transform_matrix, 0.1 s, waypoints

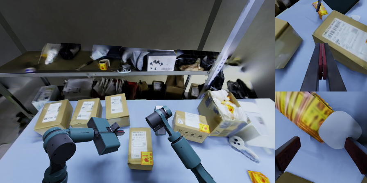R 593 -115 27, 36 0 -93, -93 1 -36, 66. L 469 82 151, 40 -59 -70, -82 -57 1, 0. Base. Camera 206 3 665, 74 0 -68, 1 -100 0
right matrix: -0.004 -0.934 0.359 0.593 -1.000 0.006 0.002 -0.115 -0.004 -0.359 -0.934 0.027; gripper: 0.066
left matrix: 0.406 -0.820 0.404 0.469 -0.571 -0.573 -0.588 0.082 0.713 0.008 -0.701 0.151; gripper: 0.000
base: 0.000 0.000 0.000

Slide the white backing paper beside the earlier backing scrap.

right matrix: -0.013 -0.940 0.342 0.587 -1.000 0.014 0.001 -0.115 -0.006 -0.342 -0.940 0.027
left matrix: 0.406 -0.820 0.405 0.469 -0.572 -0.573 -0.587 0.082 0.713 0.007 -0.701 0.151
